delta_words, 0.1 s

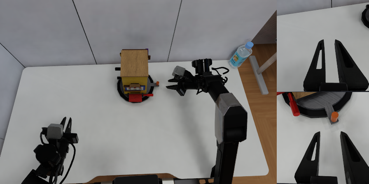R 144 793 413, -73 62 28, 36 0 93, 31. L -280 701 205, 1 28 96, 99 10 -4, 18. Camera 879, -1 91 42, 100 1 0

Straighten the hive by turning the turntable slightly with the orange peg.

R right 6 up 4 near 4 tipaway 0 open 1 L right 0 tipaway 0 open 1
